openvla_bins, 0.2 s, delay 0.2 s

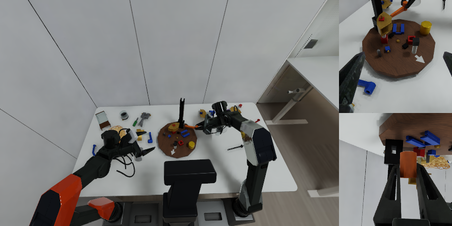R 164 83 865, -68 26 68, -25 80 -55, 17. L -102 133 709, 81 -20 55, 51 69 -51, 91. Camera 831, -2 -62 -79

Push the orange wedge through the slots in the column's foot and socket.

127 127 134 127 130 129 0 127 128 129 130 135 125 255
